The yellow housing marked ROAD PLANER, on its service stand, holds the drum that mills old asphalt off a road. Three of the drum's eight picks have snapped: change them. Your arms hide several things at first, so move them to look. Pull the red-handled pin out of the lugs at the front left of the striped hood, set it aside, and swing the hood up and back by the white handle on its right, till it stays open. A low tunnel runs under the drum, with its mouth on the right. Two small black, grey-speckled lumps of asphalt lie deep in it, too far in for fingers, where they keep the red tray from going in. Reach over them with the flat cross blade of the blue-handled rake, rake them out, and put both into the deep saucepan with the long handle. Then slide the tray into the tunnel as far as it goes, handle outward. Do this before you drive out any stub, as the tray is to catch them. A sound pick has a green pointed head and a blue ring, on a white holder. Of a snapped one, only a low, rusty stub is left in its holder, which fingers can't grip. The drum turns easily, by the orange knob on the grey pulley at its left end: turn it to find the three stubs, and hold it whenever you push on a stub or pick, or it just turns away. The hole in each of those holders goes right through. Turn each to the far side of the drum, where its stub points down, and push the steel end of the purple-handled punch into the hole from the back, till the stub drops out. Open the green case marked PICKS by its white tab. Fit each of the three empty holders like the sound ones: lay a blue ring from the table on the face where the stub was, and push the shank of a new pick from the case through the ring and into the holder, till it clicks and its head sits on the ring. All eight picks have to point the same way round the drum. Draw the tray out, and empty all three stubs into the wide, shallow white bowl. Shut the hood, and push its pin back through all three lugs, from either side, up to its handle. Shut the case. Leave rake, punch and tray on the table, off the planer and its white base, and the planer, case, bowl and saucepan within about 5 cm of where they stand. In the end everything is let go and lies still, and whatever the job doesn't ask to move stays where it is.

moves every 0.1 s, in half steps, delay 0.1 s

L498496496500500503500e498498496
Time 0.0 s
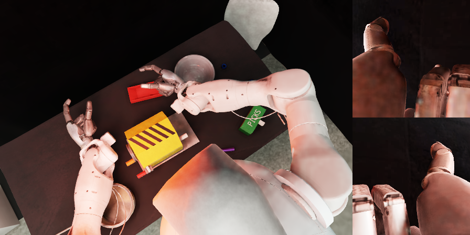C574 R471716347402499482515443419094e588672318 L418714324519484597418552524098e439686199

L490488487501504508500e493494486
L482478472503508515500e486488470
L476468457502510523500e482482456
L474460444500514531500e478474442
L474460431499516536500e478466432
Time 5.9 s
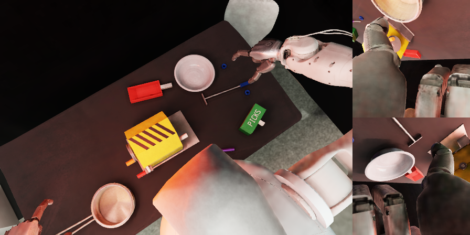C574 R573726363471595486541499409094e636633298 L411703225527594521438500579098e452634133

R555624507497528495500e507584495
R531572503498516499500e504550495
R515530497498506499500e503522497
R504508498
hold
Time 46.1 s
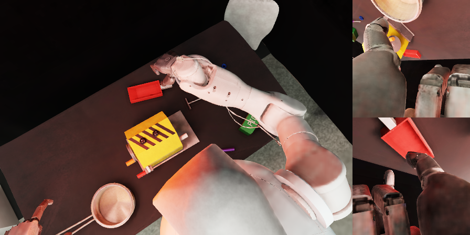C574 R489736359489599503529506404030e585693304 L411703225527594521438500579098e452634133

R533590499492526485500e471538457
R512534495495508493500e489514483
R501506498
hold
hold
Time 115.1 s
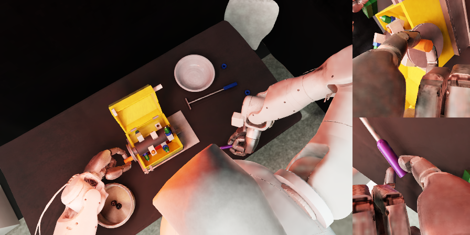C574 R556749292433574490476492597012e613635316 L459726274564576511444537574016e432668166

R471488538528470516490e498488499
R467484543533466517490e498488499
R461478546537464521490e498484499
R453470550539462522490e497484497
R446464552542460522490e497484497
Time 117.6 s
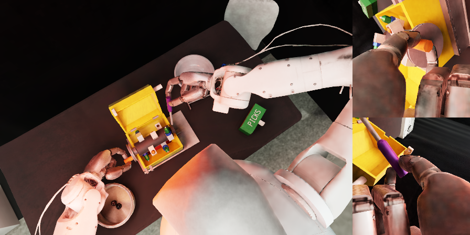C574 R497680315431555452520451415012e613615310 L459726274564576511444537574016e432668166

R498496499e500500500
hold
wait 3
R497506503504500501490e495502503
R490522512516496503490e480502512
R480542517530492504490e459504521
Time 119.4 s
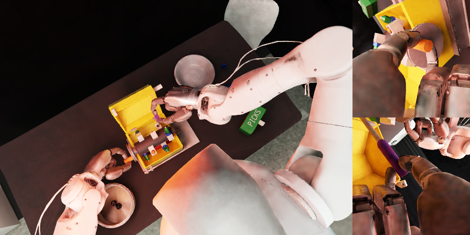C574 R486700307435564460555503416012e590623320 L459726274564576511444537574016e432668166

hold
R497504497502500501490
R494506498502500504490
R496510499
R498512499
R500512500e509522505
R499512502e513526506
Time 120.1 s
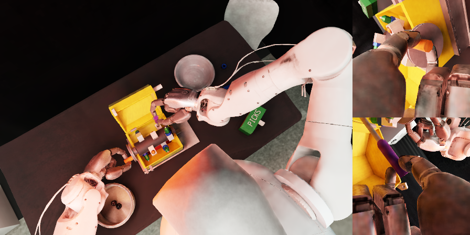C574 R485703307434564460555505417012e589626321 L459726274564576511444537574016e432668166

R500516503
R500514500 L500500500
R500514500 L500502500
R500514500 L500504497
R500508500e512516502 L500504497
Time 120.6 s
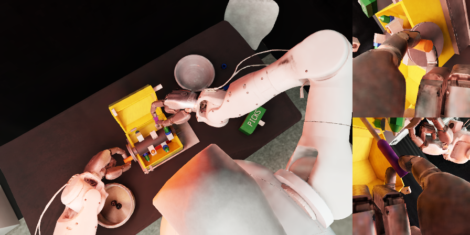C574 R486707307434564460555505416012e590629322 L459726274564576511443537574016e432668165

Re513514500
R502490501 L499500502
R500476500 L497498503
R500472500 L497498503
R500472500
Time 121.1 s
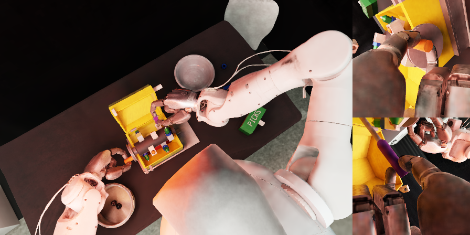C574 R485703307434564460555505417012e593630321 L459726274564576511444537574016e432668166

R500482500e521502497
R502482501e524506497
R503476500
R500474500
R500476500
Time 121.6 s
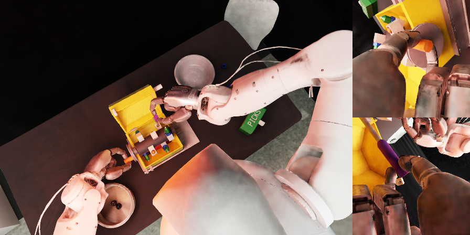C574 R486697307434564460555505417012e597628320 L459726274564576511444537574016e432668166

R500474500
R499474502
R500474500 L495494506
R500472500 L494492510
R500474500 L494492510
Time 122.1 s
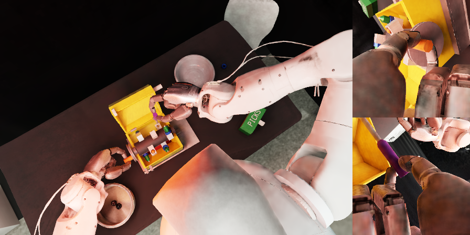C574 R486690307434564460555505417012e600625319 L458725275564576511444537574016e432669166

R494488498 L491492514
R485498496 L489492517
R482500493498500499490 L489496517
R482500493 L487500518
R482502493498500499490 L487502518
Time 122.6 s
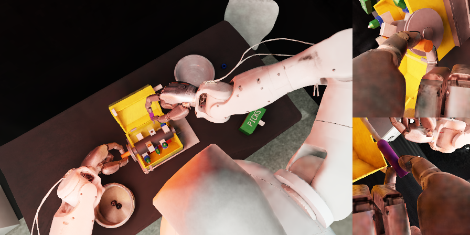C574 R482688305434564460555504417012e598624319 L456724279564576511443537574016e431670170

R482502493 L489504517
R484500494498500499490 L490508515
R484500494 L490512515
R491510495 L492508509
R497518497 L497500503
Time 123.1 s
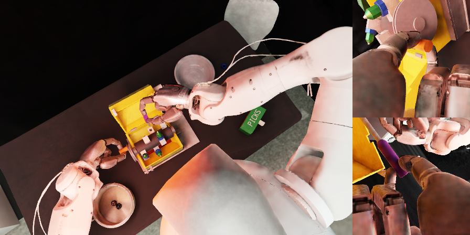C574 R478689304435564459555503417011e593624320 L453726283564576511443537574016e431672173

R500520500
R500516500
R500514500
R500514500e502516504
R500512500e502518504
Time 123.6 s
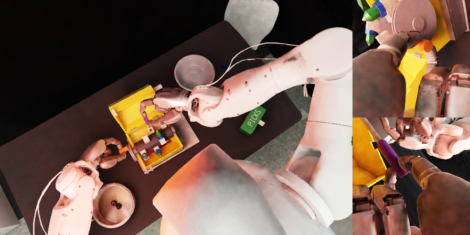C574 R478694303435564459555503417011e591627321 L453726283564576511443537574016e431672173

R502512501
R499510502
R499510502
R500508500
R500506500
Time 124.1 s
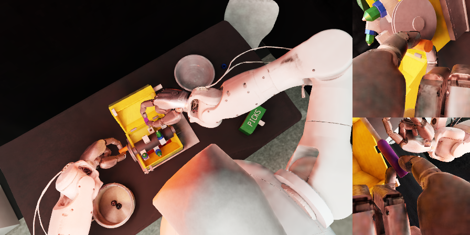C574 R478696304435564459555503417011e591629322 L453726283564576511443537574016e431672173

R500506500
R500506500
R500506500
R500508500e506514502
R500508500e506516502
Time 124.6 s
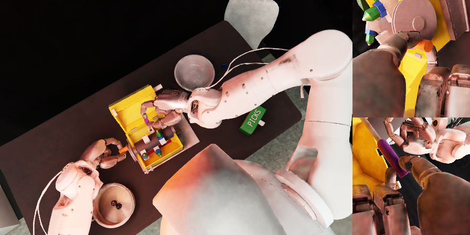C574 R478698303435564459555503417011e590630322 L453726283564576511443537574016e431672173

R502508501
R502506501
R500506500
R499506502
R500506500
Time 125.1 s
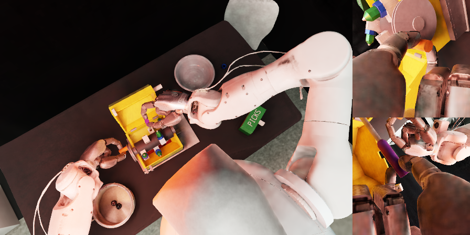C574 R478700304435564459555503417011e590632322 L453726283564576511443537574015e431672173

hold
hold
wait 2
R499510502498500499490
R497520503497500497490
R499520502
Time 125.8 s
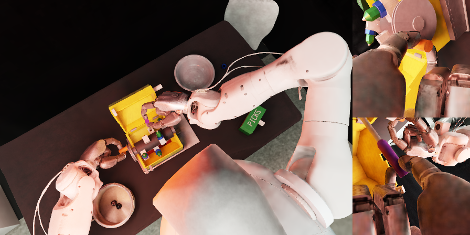C574 R478702304435564459555502416011e589633323 L453726283564576511443537574015e431672173

R498516499
R500512500
R500512500 L500498500
R500516500e503520503 L500498497
R500516500e506522502 L500498497
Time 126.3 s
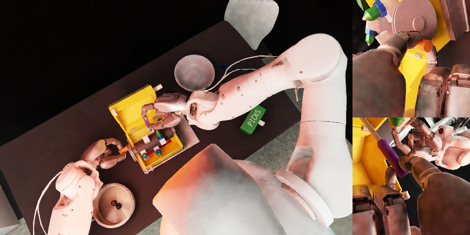C574 R478706304435564458555502417011e588636323 L454725283564576511443537574015e431672173

R502510501
hold
R500488500 L499502502
R500476500 L497502503
R500472503
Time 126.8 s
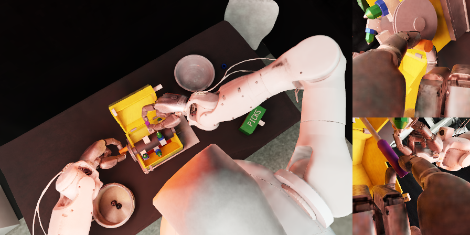C574 R478705304436564458555501417011e589637323 L454726283564576511444537574015e431672173

R500472503
R499482502
R500482500
R500474500
R499474502
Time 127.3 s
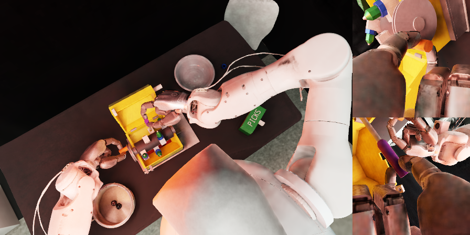C574 R478699304436564458555501417011e592634322 L454726283564576511444537574015e431672173

R500476500
R500474500
R499474502
R499474502 L496506505
R500472500 L495512506
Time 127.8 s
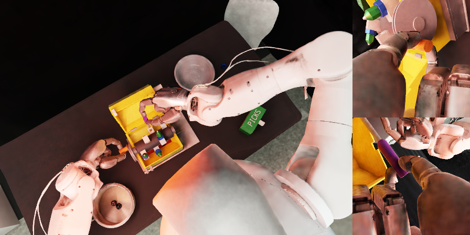C574 R478692304436564458555501417011e594631321 L453726283564576511444537574015e431672174

R500476500 L495510506
R494488498 L495514506
R486496491 L495520506
R483498489 L497520503
R485500490 L499520502
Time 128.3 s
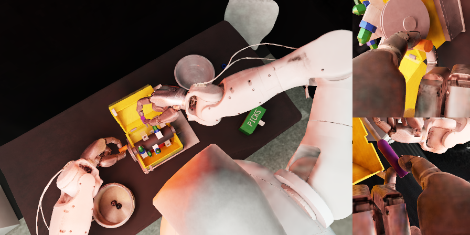C574 R476689302436564458555501417011e593629321 L453730285564576511444537574015e432674175

R485500490502502501490 L500522497
R485500490 L501522496
R485500487 L504520493
R486498488 L503520490
R492508494 L502514491
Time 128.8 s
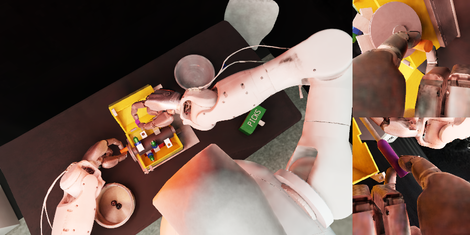C574 R472689299435564459555502416011e589629322 L453734284564576512443536574015e432675176

R497518500 L501506496
R500520500 L500504497
R500516500 L500504497
R500514500 L500504497
R500514500 L500504497
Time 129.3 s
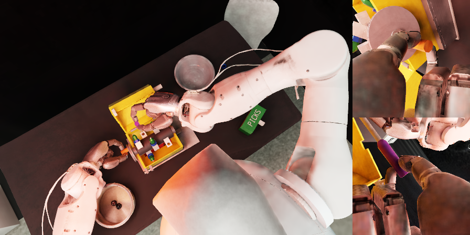C574 R471693299435564459554502416011e586631322 L453735283564576512443536574015e432675175

R500512500 L500504497
R500510500 L500504497
R500510500
R500510500e503516503
R498508499e504516501
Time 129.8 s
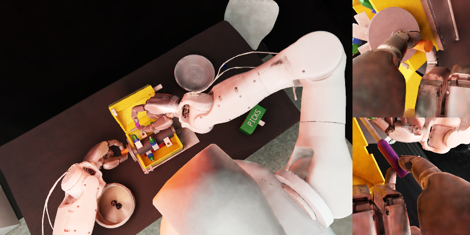C574 R471696299435564459555502416011e585633323 L453735283564576512443537574015e432675175

R500508500
R500506500
R500506500
R500506500
R500506500
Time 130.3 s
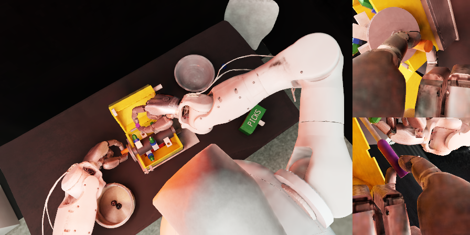C574 R471698299435564459554502416011e585635323 L453735283564576512443537574015e432675175

R500506500
R500508500
R500508500
R500506500e504516501
R500506500e506516502
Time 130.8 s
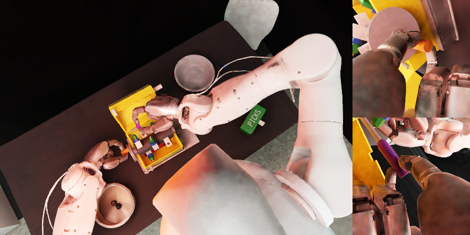C574 R471699299435564459555502416011e585636323 L453735283564576512443537574015e432675175

R502508501
hold
hold
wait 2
R504506493509498508490
R509510484517498514490
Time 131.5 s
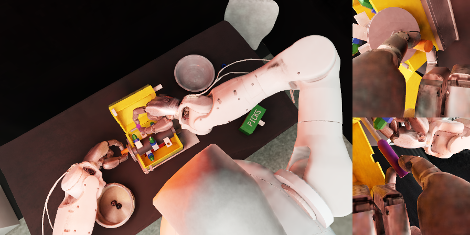C574 R472701299433563461555507417011e585639323 L453735283564576512443537574015e432675175

R507514488509500508490
R503514497
R499514502e507526501 L498500499
R499514502e510530501 L500500500
R502516501 L499498502
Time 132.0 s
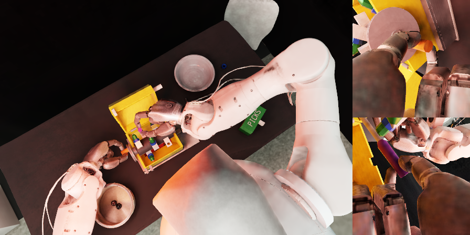C574 R472704297431562464555512417011e585642324 L453735283564576511443537574015e432675175

R502516501 L497496503
R500510500 L497496503
hold
R500492500 L500500500
R500484500
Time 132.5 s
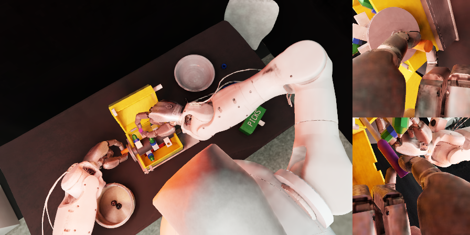C574 R473706297431563464555512417011e585644324 L453735283564576511444537574015e432675175

R500484500e517508499 L498500499
R500488500e518512500 L498502499
R503490500
R501488498
R500488500
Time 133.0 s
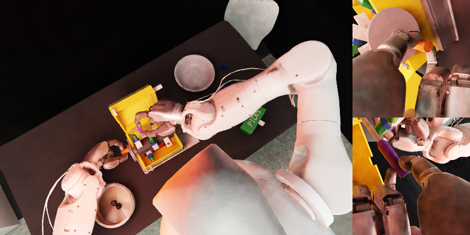C574 R473702297431563464555512417011e588644324 L453735283564576511443537574015e432675175

R500490500
R500492500
R500492500
R500494500
R501494498e508508499
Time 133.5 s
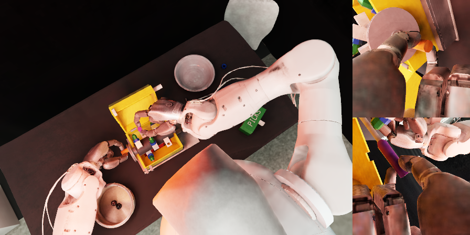C574 R473700297431563464555512417011e589643323 L453735283564576511443537574015e432675175

R501494498e510508498
R502494501
R500492500
R500492500
R501494498
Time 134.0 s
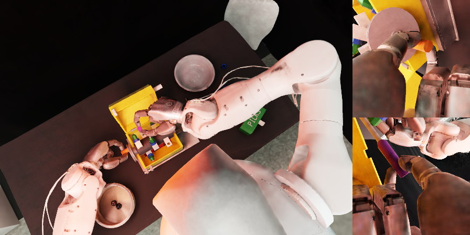C574 R473698297431563464555512417011e590644323 L453735283564576511443537574015e432675175

R500494500
R500494500
R500492500
R500496500
hold
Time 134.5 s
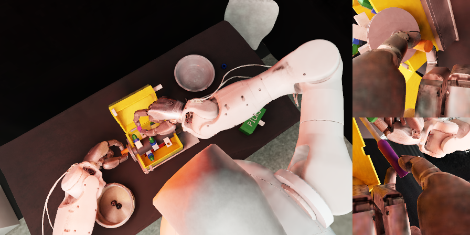C574 R473697297431563464555512417011e592642323 L453735283564576511443537574015e432675175

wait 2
R506494508503500500490e511496499
R523476532508500499490e539488494
R542456562514500496490e575482485
R561440580518500494490e601482473
R581432587519502493490e615484456
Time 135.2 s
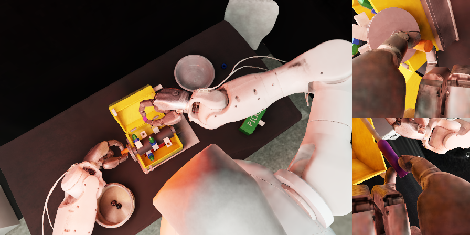C574 R482688308433568469556518419011e605640319 L453735283564576511443537574015e432675175

R595432583519504493490e619490443
R599436572518504491490e609500435
R596446557515506492490e592508434
R579462540509506495490e569510443
R547478521505504497490e538508464
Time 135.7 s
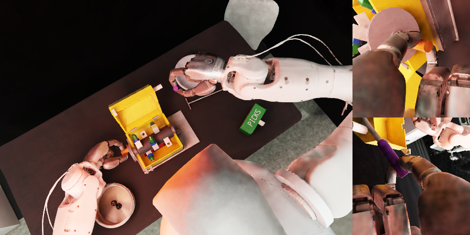C574 R506673325438576482554525420011e630639306 L453735283564576511443537574015e432675175

R518490507e513502487
R502498501
R500500500
hold
hold
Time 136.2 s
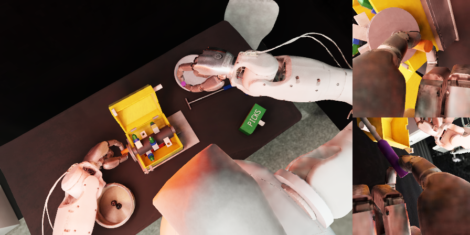C574 R508672326439577484554526420011e633640302 L453735283564576511444537574015e432675175

R503508505500500497490e499500502
R509534521503504490490e496500505
R519570540510508479490e489500509
R533600557513508469490e486502514
R550624568518510460490e483504517
R566642574520512454490e480504517
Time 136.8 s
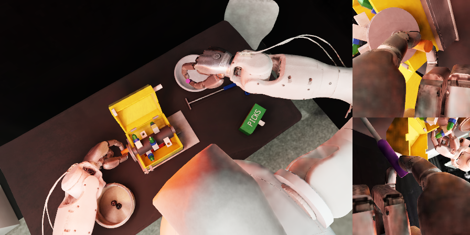C574 R516694339458590497554522419011e631641305 L453735283564576511444537574015e432675175

R583650575522510448490e478506520
R600648574526506444490e476510519
R614640570528502442490e477512518
R620628562529498444490e477512518
R618608555528496445490e477514518
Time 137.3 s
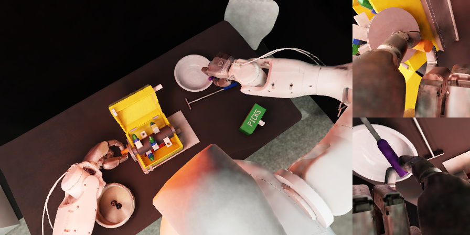C574 R545733359509597523560514421011e625643310 L453735283564576511444537574015e432675175

R611586549527494449490e479514516
R599568541524490455490e481514513
R580550533520490464490e485512508
R557532522515492473490e489510507
R532516511509494484490e495506503
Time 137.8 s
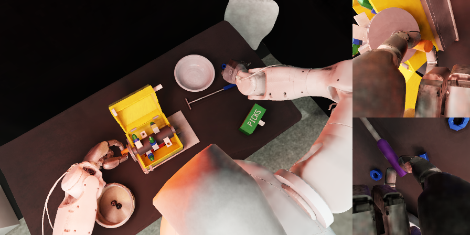C574 R569749369541580545569505428011e620646313 L453735283564576511444537574015e432675175

R510506503502498494490e497502500
hold
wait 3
R500510500
R500520500
R500516500
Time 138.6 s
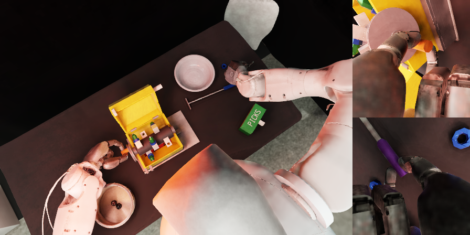C574 R570752370543578546570504428011e619647314 L453735283564576511444537574015e432675175

R500514500
R498516499
R498516499
R500508500502500501514
R500502500502500501513
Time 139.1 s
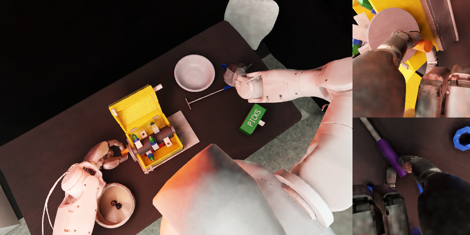C574 R570755370542578546570505428011e617649315 L453735283564576511444537574015e432675175

R500502497500500500508
hold
hold
hold
R500490500
R500480500
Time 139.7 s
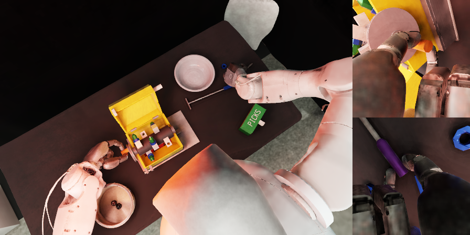C574 R570755370542578546570504428020e617649314 L453735283564576511444537574015e432675175

R502476501500500500523
R502476501500500500523
R499476502500500500523
R499476502500500500515
R500486503500500500507
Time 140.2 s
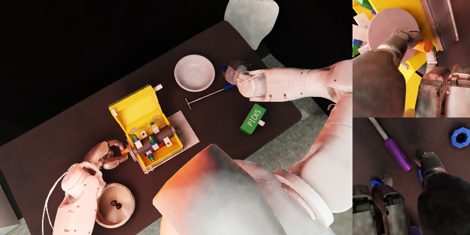C574 R570749370543578546570504428053e620647313 L453735283564576511444537574015e432675175

hold
hold
hold
R506498500500504503500e507500495
R525494495495514509500e523498485
R549490491491530516500e540496471
